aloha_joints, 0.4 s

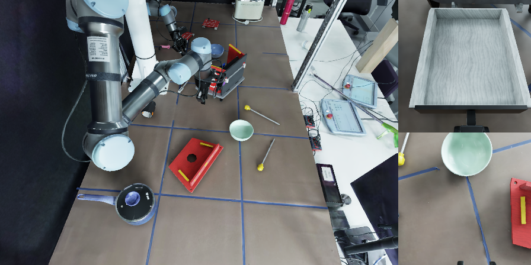R joints 49 -88 132 -95 120 70, 384 -383 244, 7 6 -100, -27 -96 -7, 32. L joints 5 -84 -120 -129 -60 -53, 203 236 66, 41 -29 -87, -58 -81 -1, 27. Camera 404 -1125 1024, -3 57 -82, 100 7 1
[0.090, -1.469, -2.091, -2.257, -1.046, -0.924, 0.31, 0.848, -1.538, 2.310, -1.666, 2.091, 1.215, 0.37]

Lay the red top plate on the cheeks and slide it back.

[0.111, -1.516, -2.004, -2.333, -1.049, -0.856, 0.00, 0.900, -1.621, 2.273, -1.553, 2.136, 1.112, 0.36]
